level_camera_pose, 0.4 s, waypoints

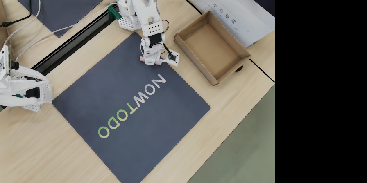R 77 600 237, 3 100 -3, -20 -2 -98, 27. Camera 616, 5 98 19, 100 -5 0
R519650309503600497480498402027

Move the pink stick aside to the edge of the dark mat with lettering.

R519645310500600505480505402042
